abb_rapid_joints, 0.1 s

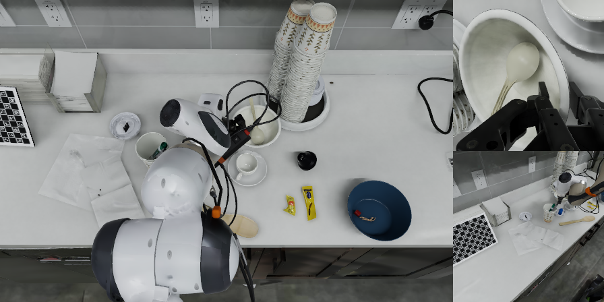R joints 8 34 -14 -104 -48 149 9, 710 -123 30, 28 -52 -81, -38 71 -59, 26. Camera 122 -73 1075, 46 -1 -89, 0 -100 1
MoveAbsJ [8.3,34.0,-14.1,-103.7,-47.5,148.7,8.8], vmax, fine, tool0;
g_MoveTo 25.5;

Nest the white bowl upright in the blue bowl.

g_MoveTo 11.9;
